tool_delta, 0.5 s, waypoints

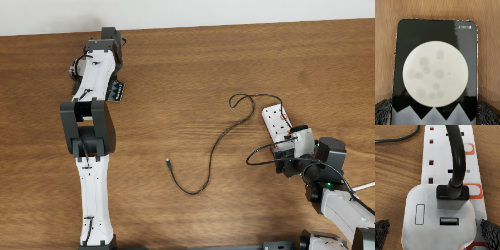R 261 859 288, -22 67 71, 96 2 29, 76. L -320 887 507, -49 87 6, 13 0 99, 72. Camera 902, -3 92 39, 100 3 0

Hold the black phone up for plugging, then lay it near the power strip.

R518491436500502499502 L485490494500500501459
